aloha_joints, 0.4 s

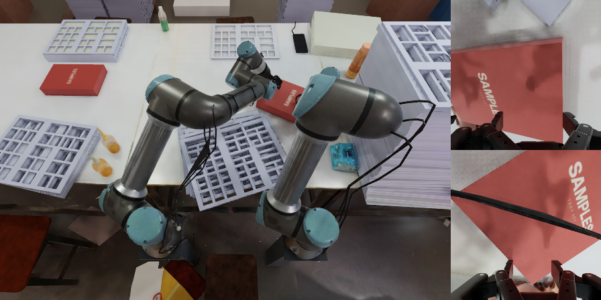R joints 66 -65 111 -165 -91 38, 662 -432 78, 43 -20 -88, 82 50 29, 60. L joints 54 -38 63 -142 -109 -6, 749 -214 83, 16 -52 -84, 60 73 -33, 87. Camera -171 19 984, 51 1 -86, 1 -100 -1
[0.939, -0.665, 1.098, -2.486, -1.899, -0.107, 0.99, 1.155, -1.138, 1.940, -2.873, -1.580, 0.665, 0.68]

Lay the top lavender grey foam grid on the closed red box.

[0.941, -0.671, 1.094, -2.480, -1.900, -0.110, 1.00, 1.155, -1.155, 1.933, -2.849, -1.580, 0.665, 0.63]
